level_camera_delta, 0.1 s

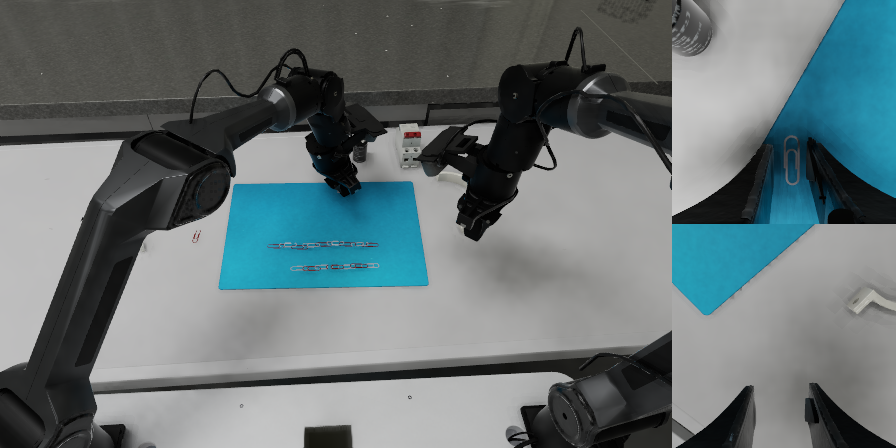R 200 497 417, 0 100 -3, 63 2 78, 26. L 10 580 582, 25 95 17, 52 2 -85, 20. Camera 596, 0 76 64, 100 0 0

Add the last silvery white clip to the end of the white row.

R500500500500500500501 L499508499499501501485
